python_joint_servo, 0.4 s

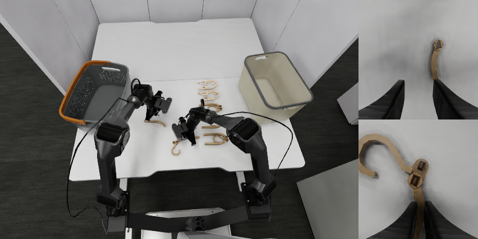R joints 36 126 -80 23 47 -87, 300 1 22, -11 30 -95, 94 33 0, 9. L joints -19 119 -94 -9 59 98, 417 120 111, 12 -19 -97, -89 42 -19, 32. Camera -117 46 993, 48 -3 -88, -6 -100 0
right.servo_j([0.626, 2.191, -1.405, 0.402, 0.826, -1.515])
right.gripper.move(0.009)
left.servo_j([-0.340, 2.070, -1.635, -0.164, 1.033, 1.718])
left.gripper.move(0.032)

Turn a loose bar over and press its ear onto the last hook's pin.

right.servo_j([0.604, 2.212, -1.423, 0.443, 0.850, -1.562])
right.gripper.move(0.000)
